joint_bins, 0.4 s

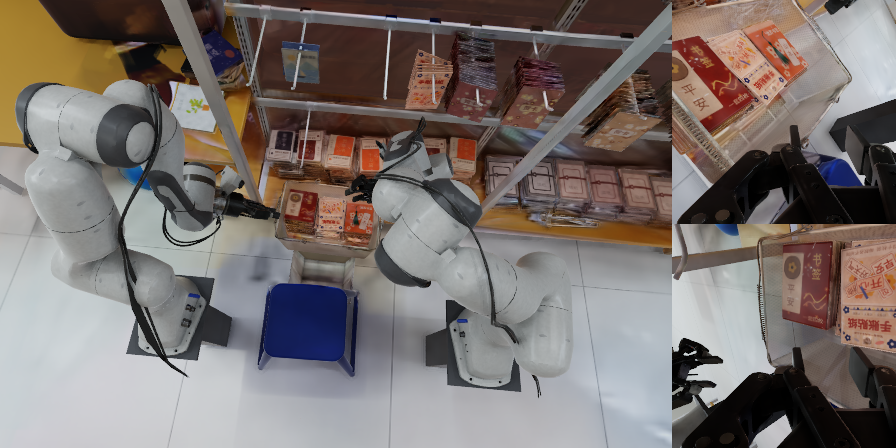R joints -96 -53 129 -129 121 103 134, 402 -44 431, -6 78 -62, -13 -63 -77, 41. L joints -11 21 -4 -156 -110 126 -55, 304 201 454, 10 -83 -55, -57 -50 66, 40. Camera -159 -25 1583, 37 2 -93, 9 -100 1

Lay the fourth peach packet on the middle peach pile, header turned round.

128 128 128 128 128 128 128 117 128 128 128 128 128 128 128 116
